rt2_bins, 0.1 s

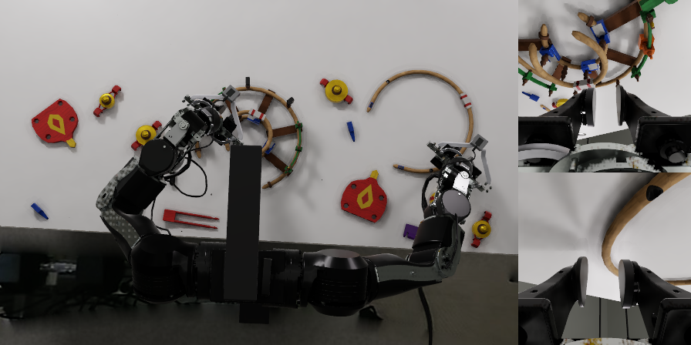R 320 -485 29, 52 -39 -76, 61 79 1, 33. L 352 80 127, 39 -31 -87, 62 79 0, 25. Camera 10 -17 1560, 15 1 -99, 7 -100 0

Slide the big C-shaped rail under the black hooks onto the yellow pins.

0 128 128 127 128 128 128 157 128 128 128 128 128 128 176
